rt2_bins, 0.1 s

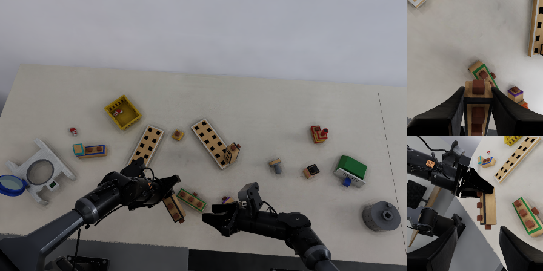R 179 -56 176, 17 91 -38, 50 -41 -76, 55. L 236 83 115, 18 -32 -93, 46 -81 37, 31. Camera 71 -36 966, 39 2 -92, 6 -100 0

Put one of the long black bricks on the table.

0 128 128 128 128 128 128 112 123 142 119 132 143 145 255
